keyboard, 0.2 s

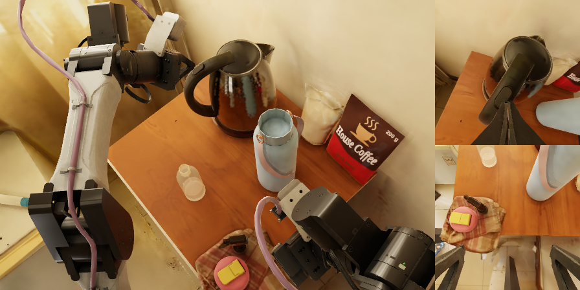R 48 677 192, -37 82 43, 76 0 65, 89. L -142 615 516, 59 65 48, 76 -26 -59, 0. Camera 862, -12 87 47, 99 13 0

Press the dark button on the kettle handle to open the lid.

L> a1 f8 s1
